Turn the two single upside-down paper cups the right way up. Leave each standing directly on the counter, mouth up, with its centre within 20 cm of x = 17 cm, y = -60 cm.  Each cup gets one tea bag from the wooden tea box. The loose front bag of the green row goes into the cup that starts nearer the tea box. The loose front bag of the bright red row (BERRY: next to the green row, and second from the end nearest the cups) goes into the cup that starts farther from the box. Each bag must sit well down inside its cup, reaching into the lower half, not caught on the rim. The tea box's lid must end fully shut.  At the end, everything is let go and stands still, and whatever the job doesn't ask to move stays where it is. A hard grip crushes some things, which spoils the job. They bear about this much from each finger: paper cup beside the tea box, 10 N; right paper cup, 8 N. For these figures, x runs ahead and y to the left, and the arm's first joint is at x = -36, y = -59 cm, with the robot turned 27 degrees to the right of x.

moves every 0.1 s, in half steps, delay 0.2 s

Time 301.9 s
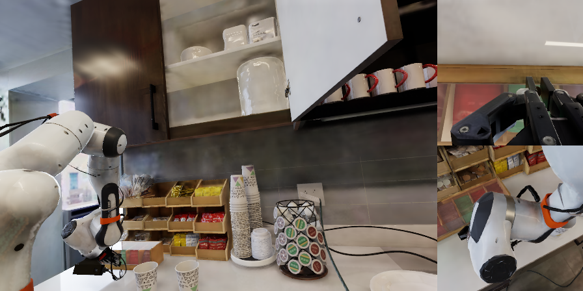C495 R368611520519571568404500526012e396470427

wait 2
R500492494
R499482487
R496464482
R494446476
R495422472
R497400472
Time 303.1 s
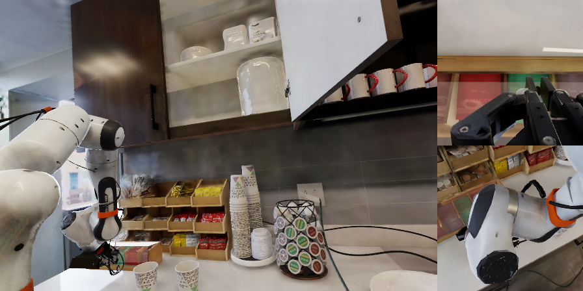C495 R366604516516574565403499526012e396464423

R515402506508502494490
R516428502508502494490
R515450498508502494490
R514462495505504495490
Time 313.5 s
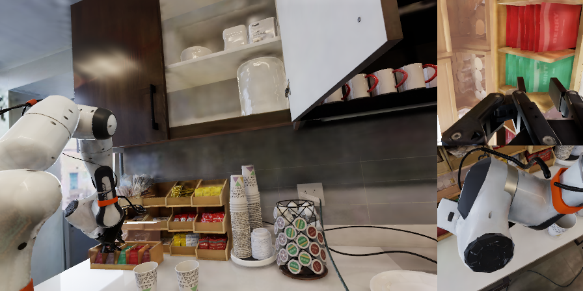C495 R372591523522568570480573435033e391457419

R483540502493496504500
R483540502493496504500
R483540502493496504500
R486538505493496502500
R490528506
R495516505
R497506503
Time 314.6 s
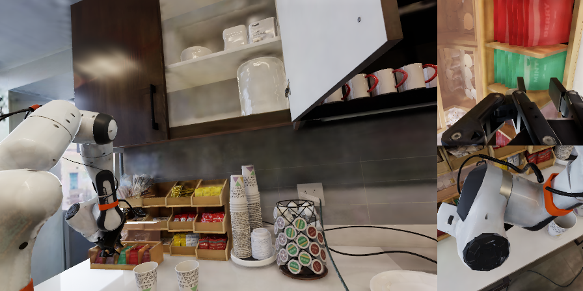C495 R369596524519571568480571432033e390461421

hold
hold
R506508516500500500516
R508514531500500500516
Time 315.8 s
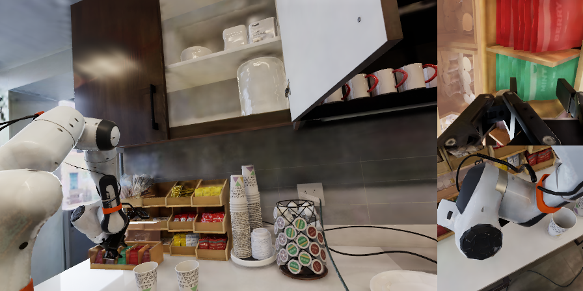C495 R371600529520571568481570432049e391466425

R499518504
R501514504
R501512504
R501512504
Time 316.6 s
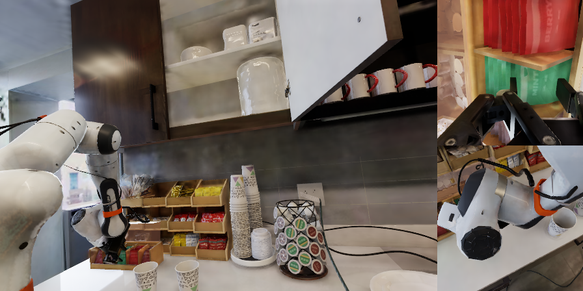C495 R371604529520572567480569431049e391469427

R501504504
R501504504
R501504504
R501504504
R501504502
R501502502
R499502502
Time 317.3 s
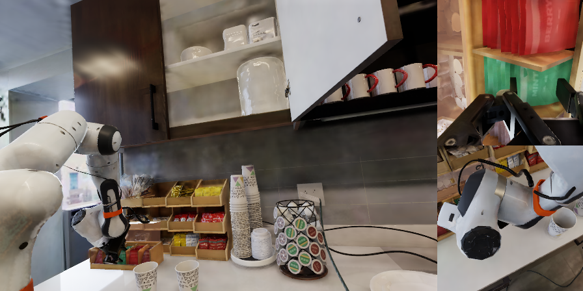C495 R371605529520572567481570431049e391469427

hold
hold
hold
hold
hold
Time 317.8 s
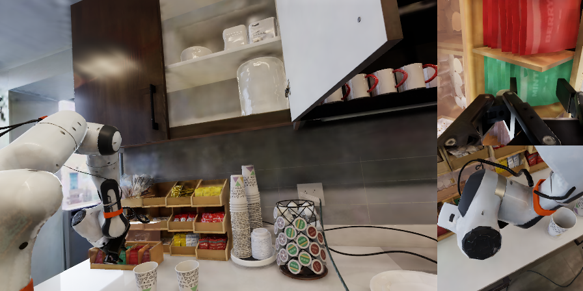C495 R371605529519572567481570431049e391470427

hold
hold
R499500496
R497496489
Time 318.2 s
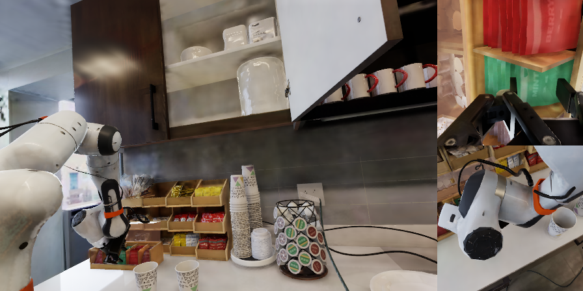C495 R371605529519571568481570431049e391470427

R496494482
R494492478
R495490474
R492488469
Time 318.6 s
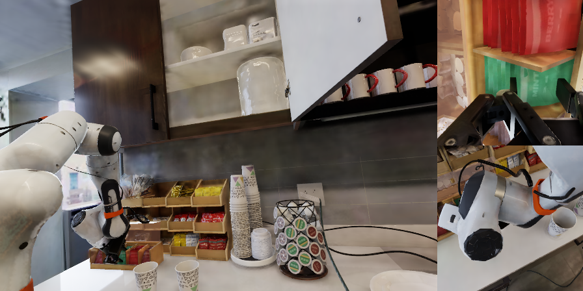C495 R371605529519571568481571432049e391470427

R491486464
R490486460
R491486462
R493488465
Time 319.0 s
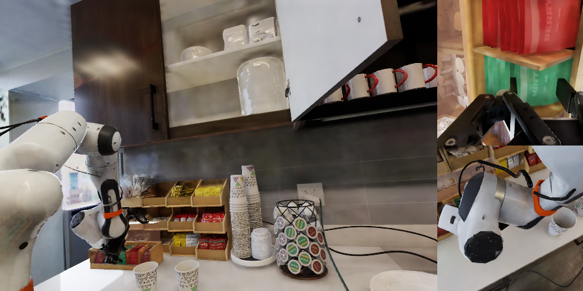C495 R371605529520570569481571433049e391469427

R494490469
R495492472
R497492472
R497492472
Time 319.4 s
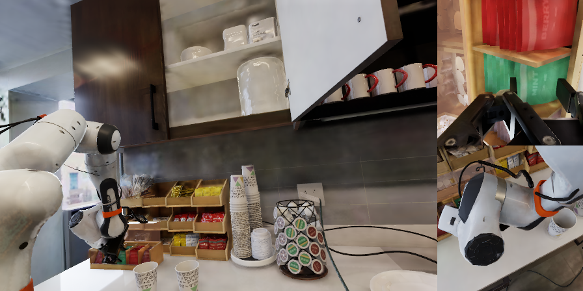C495 R370604528520570569481571433049e391468426

R497492472
R497492472
R497492472
R497494474
R499496481
R501500488
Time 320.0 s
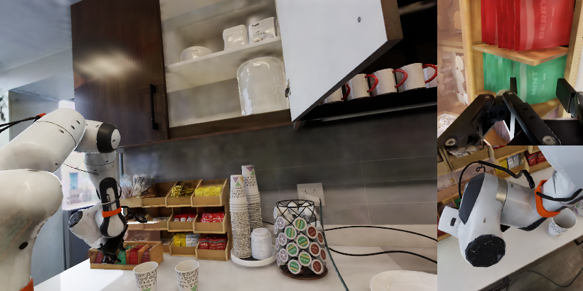C495 R370603526519570568481571432049e391467426

R503502497
R504504501
R505504503
R505504505
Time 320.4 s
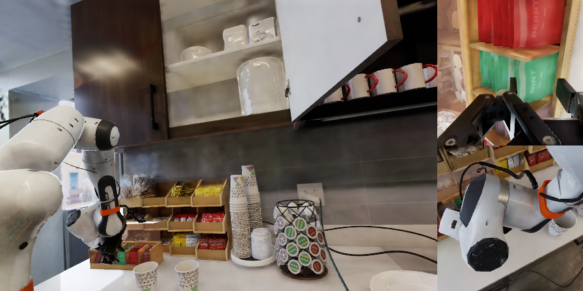C495 R369603524519571568481571432049e391465425

R505504505
R505504505
R505504505
R505504505
R505504505
R505504505
R504502501
R501502496
R499502489
R498500485
R496500478
R495500474
R493500471
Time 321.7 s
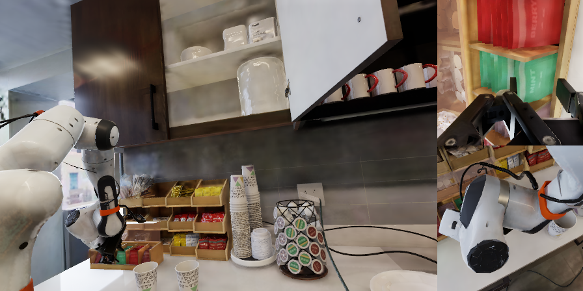C495 R369603523519571568481571432049e390465424

R495500474
R496498478
R496496482
R497490489
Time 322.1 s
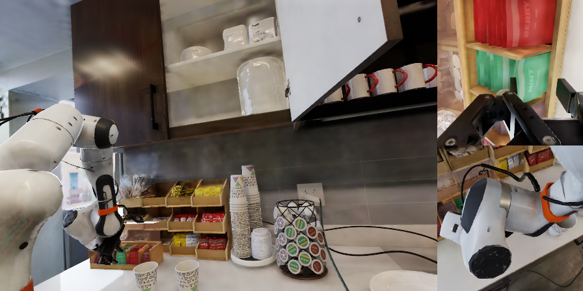C495 R368602521520571568481571432049e390464423

R500482494
R501478504
R503474513
R506476524
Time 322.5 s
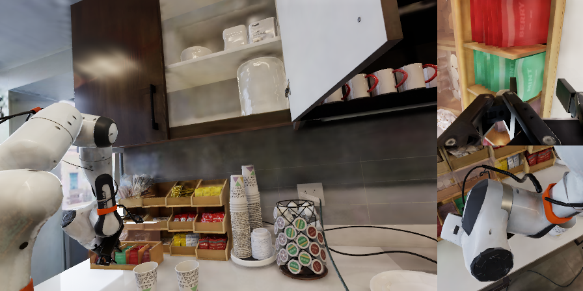C495 R368602519520571568481570432049e390463423

R508480533
R508492533
R506504531
R500518523
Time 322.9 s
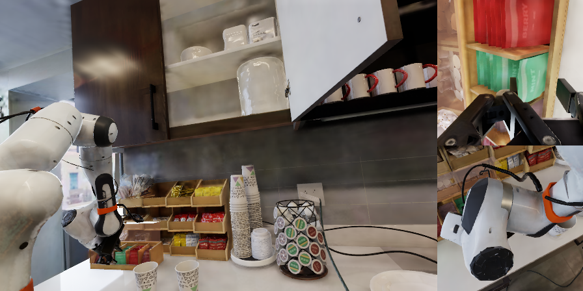C495 R369601520520570568481571432049e390463423

R498526516
R494526509
R493518504
R492510506
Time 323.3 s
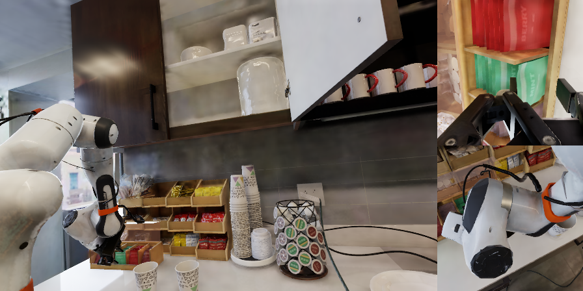C495 R369603520520571567480570432049e390464424

R490500506
R489496501
R488492499
R487490494
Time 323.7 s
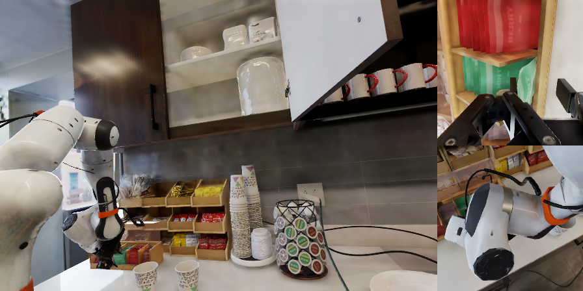C495 R369606518520572566480569431049e390465424

R490488499
R491484504
R494482509
R494480513
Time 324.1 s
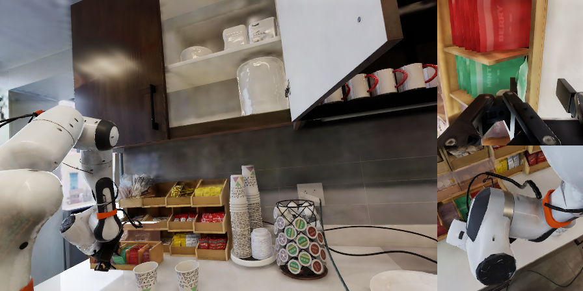C495 R368608516520572566480569430049e390465424

R494480513
R494480513
R494480513
R494480513
R495480511
R495484509
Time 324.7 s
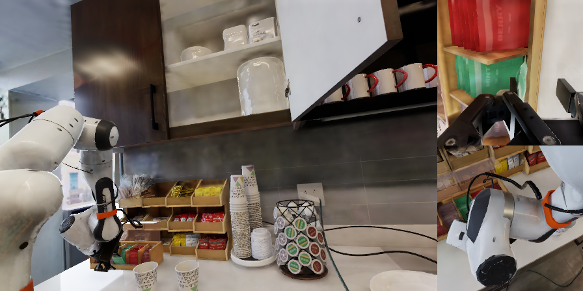C495 R368607516520572567480569431049e390465424

R498490506
R499496502
hold
hold
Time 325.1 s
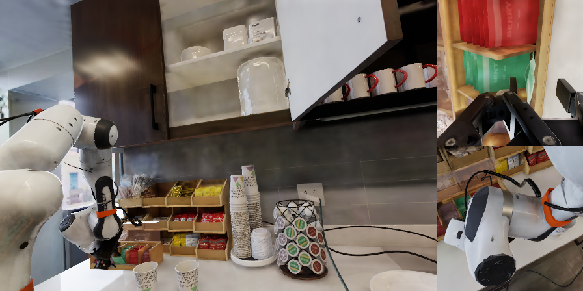C495 R368605518519571568481570432049e390464424

R500500500500500500460
R500500500500500500460
R500500500500500500460
R500500500500500500465
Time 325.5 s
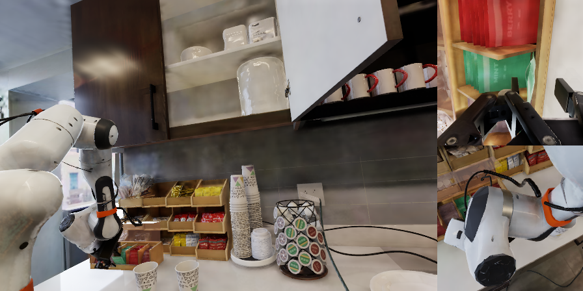C495 R368605518519571568481571432036e390464424

R500500500500500500475
R500500500500500500485
R500500500500500500494
R500500500500500500495
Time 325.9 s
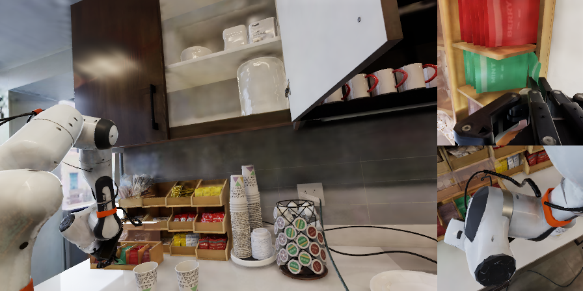C495 R368605518519571568481571432006e390464424

R500500500500500500495
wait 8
R498488491
R496478484
R493464471
R491452462
R501432449486502498495
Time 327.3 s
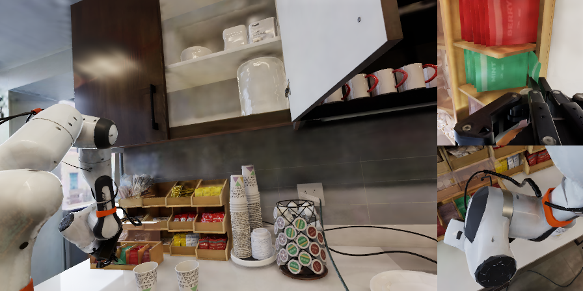C495 R367604517519571568481571432006e389463423

R514418440474504495495
R535408439461504490495
R548406445456502488495
R540428459465500491495
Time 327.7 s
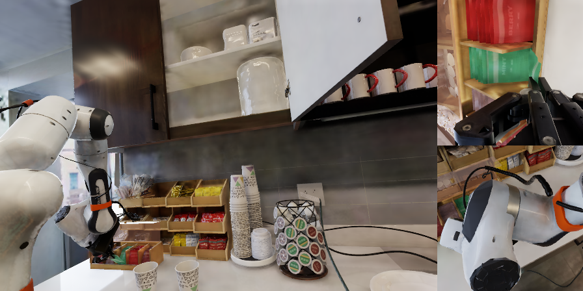C495 R367597511521575563480566428006e389456418

R539434461463498492495
R527458468471496494495
R535452462462498494495
R557440451456498494495
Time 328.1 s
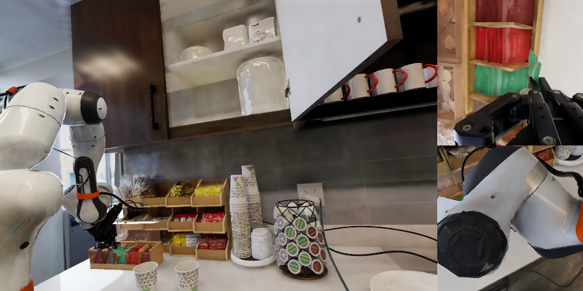C495 R373586506528583549482554418006e389447409

R576426440450498493495
R581428431455496498495
R577436428462496502495
R574450425467494508495
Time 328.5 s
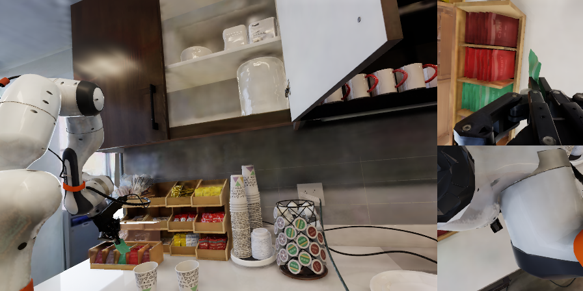C495 R381578500532590530482537409006e390441402

R550466443477494508495
R550476445482494512495
R550480443486496515495
R558482437485496517495
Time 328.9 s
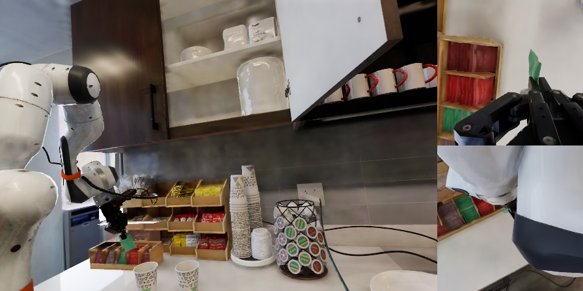C495 R392572490531594516482522404006e393436393

R546482452492496514495
R547482455495496517495
R546484452497494520495
R554484446496494524495
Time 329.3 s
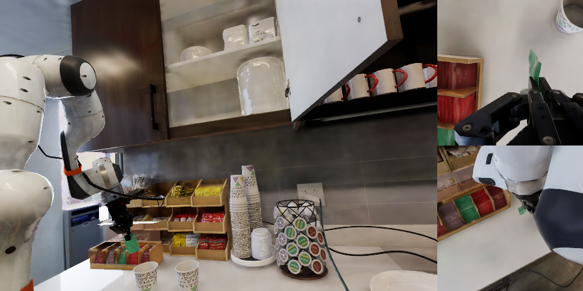C495 R400571480526596508480513403006e394433386

R545484462499494518495
R550482462501494519495
R550482460503494519495
R556484455503496521495
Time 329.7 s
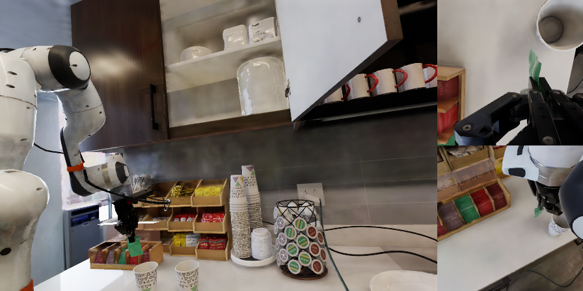C495 R408571471518598503479506402006e393431380

R552484468504496516495
R550484474505496514495
R543484480505494512495
R538484483503494511495
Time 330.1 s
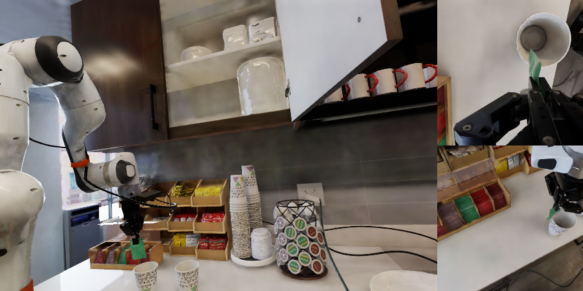C495 R414570463510600500478502402006e393429376

R535484487503496511495
R532484490504496509495
R527484493504496509495
R524486494502496507495
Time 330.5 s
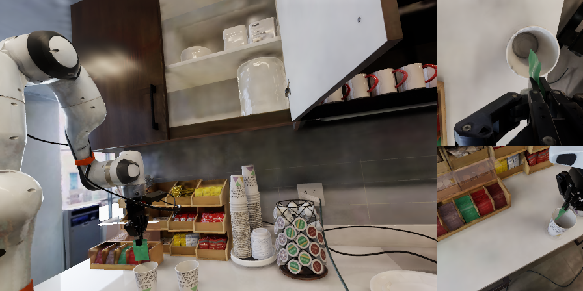C495 R419570458505600499479500402006e393429373

R522486496502496507495
R523486498502496507495
R523484500504496507495
R520484503504496507495
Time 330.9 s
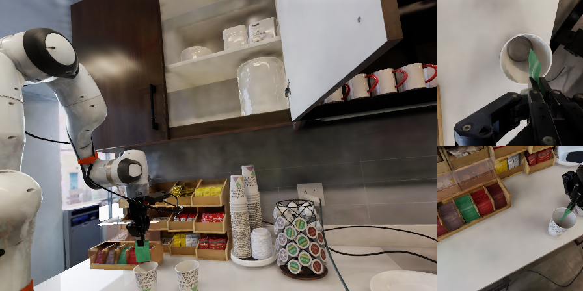C495 R421570456503600498479499402006e393428372

R517484507505496505495
R512486509505496505495
R510486511505498503495
R509486513505498503495
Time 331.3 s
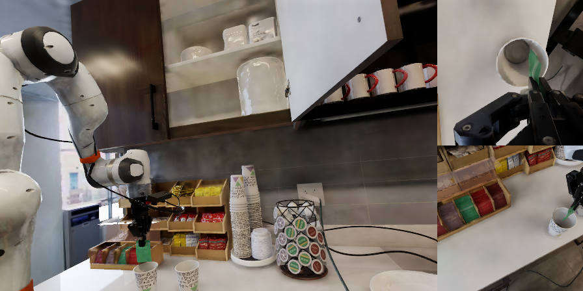C495 R423570454502600498479498402006e393428372

R509486513505498503495
R509486513505498503495
R509486513505498503495
R509486513505498503495
R509486513505498503495
R509488513505496503495
R508490510
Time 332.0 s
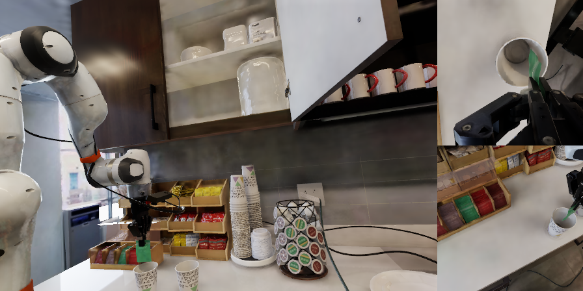C495 R423569454501600498479498402006e392428371

R504494509
R502498509
R500500508
R500500508
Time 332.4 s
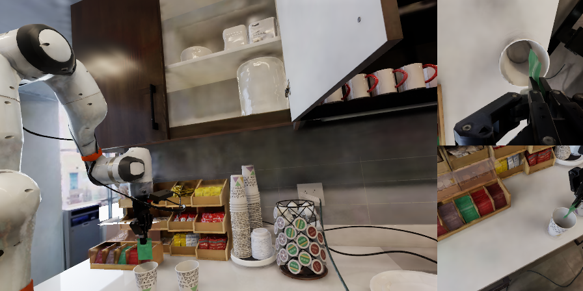C495 R424568455500600500480500402006e392428370

R500500508
R500500508
R500500508
R500500506
R500502506
R499502504
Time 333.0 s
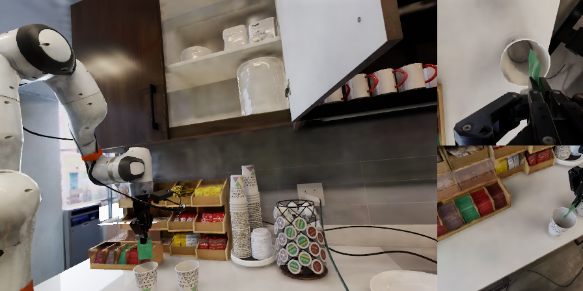C495 R424568455500600500480500402006e392428370

R499504502
R499504502
R499504502
R499504502
R499504502
R499504502
R499504502
R499504502
R499532502
R499558502
R501582504
R504596507
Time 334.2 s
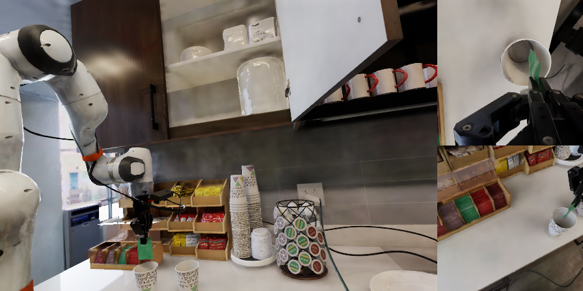C495 R424569455500600500480500402006e393428372

R507578506
R505572505
R507562506
R508550508502502494495
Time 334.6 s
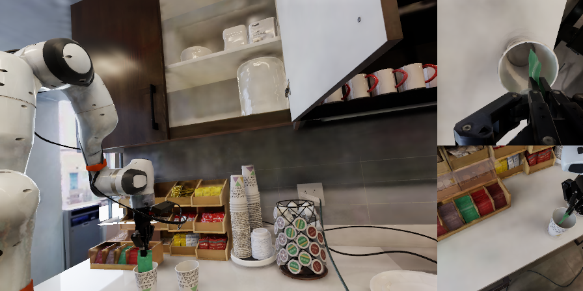C495 R423580455498600499481499402006e399431380

R509546506502502494495
R509540506502504494495
R509536506503504495495
R507526506503502495495
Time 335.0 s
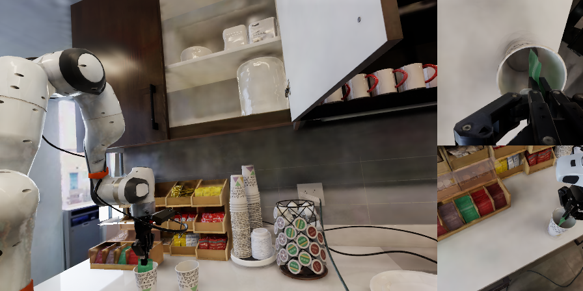C495 R423587455498600499481498402006e404434385

R505524505
R502522507
R502522507
R503524505
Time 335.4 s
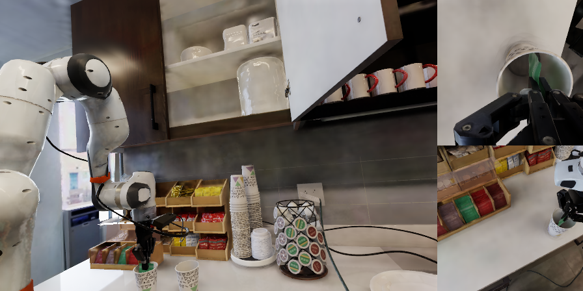C495 R424591455498600499481498402006e406436388

R501524504
R501518504
R500512506
R500506506
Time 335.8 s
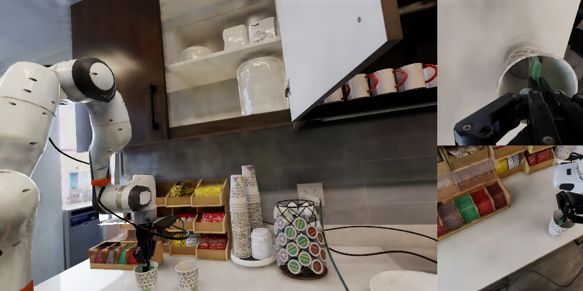C495 R424594455498600499481498402006e408437390

R500504506
R499502504
R499504504
R499504504
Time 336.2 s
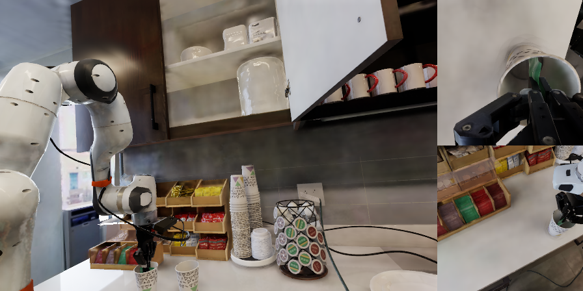C495 R424595455498600499481498402006e409438391

R499504504
R499504504
R499504504
R498502501
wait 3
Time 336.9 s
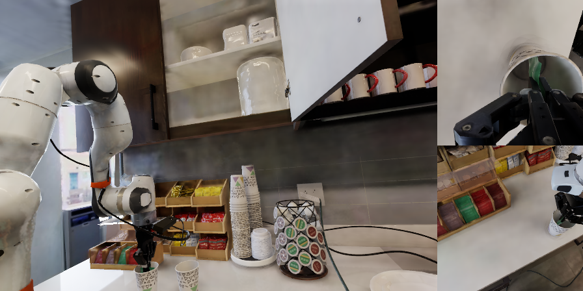C495 R424595456500600500481500402006e408438391

R501500496
R499500496
R499500496
R497498495500500500514
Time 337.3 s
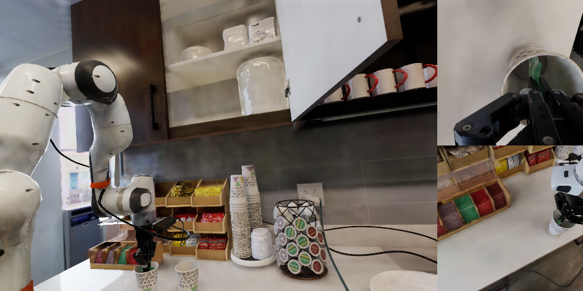C495 R425595457500600500481500402006e408438392

R497496495500500500511
R497476495500500500511
R497458495
R497422495
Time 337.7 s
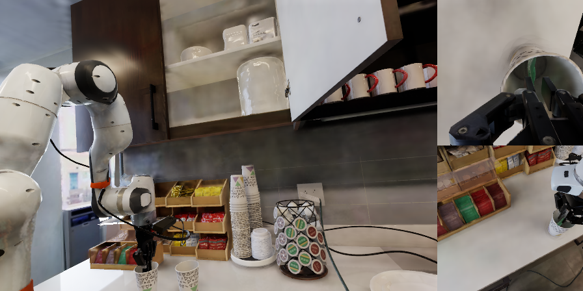C495 R425595457500600500480500402016e408438391

R498390493
R481374509502500494500
R465370530503498488500
R449400544505498483500
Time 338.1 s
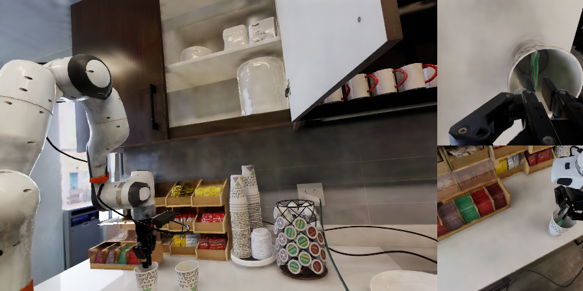C495 R424588459501600501479501402016e405435387

R438434554505500481500
R438460560504500478500
R458480542502502486500
R460488549502502486500
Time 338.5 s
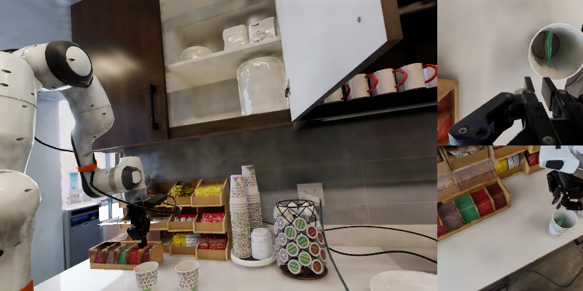C495 R418574467509599506481508402016e397431380

R462492558502502484500
R454494572503502480500
R462496558502502486500
R458500563504504486500
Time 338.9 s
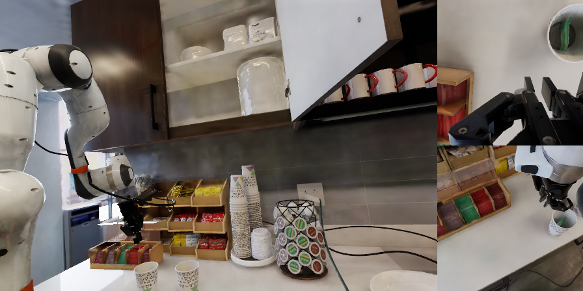C495 R411572475518598510483514402016e395431382

R459502568507504488500
R453504576512504485500
R464504559507502488500
R461514560515502492500
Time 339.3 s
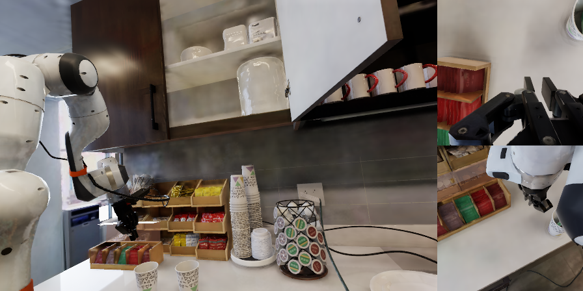C495 R403571484525596515483520403016e396433387

R462520564520504493500
R462524566526504495500
R453538566534502503500
R451546566541500509500
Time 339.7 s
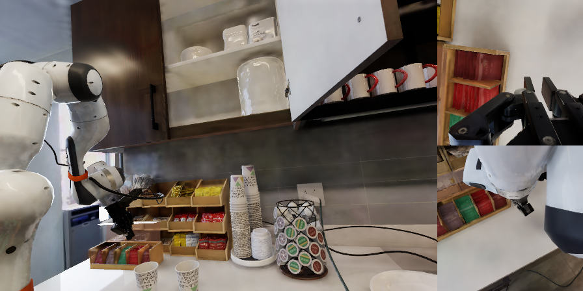C495 R397573492530592524485530406016e395436393

R457552559542500513500
R472544544532500513500
R474540545530500512500
R479526540524500511500
